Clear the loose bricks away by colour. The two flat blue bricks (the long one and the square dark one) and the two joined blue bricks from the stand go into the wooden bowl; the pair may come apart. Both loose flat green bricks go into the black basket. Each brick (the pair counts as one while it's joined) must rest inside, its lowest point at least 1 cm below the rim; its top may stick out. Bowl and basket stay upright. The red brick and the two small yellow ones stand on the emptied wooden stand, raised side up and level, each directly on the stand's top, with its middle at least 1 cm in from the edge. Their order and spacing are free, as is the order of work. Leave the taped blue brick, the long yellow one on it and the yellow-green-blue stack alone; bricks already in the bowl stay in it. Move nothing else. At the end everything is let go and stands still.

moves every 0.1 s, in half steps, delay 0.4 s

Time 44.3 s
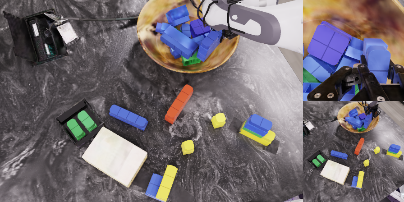C568 R555715397500600499577499437031e589605291

hold
hold
R498500501500500500514
R498500501500500500513
R498500501500500500513
R498500501500500500506
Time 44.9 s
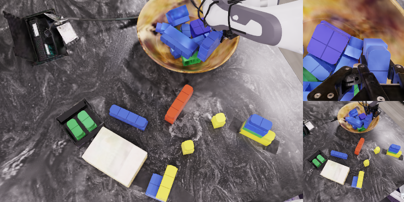C568 R555715397500600500577500437031e589605291

R498478501
R498456501
R498408496
R500366491497502499500
R499342467497508499500
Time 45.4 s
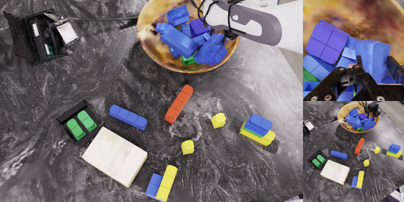C568 R555715397500600500577500437044e589604290

R500334446497514499500
R498374405497524499517
R496414370495534498517
R495474337495542498514
R497520314495546498506
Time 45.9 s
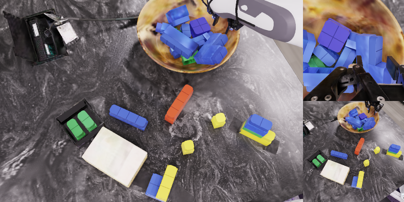C568 R555694395499600501577501436043e592601282

R501558303496546497500
R503578307499546498500
R503590316502546499500
R502596323504546500500
R502590345504542500500
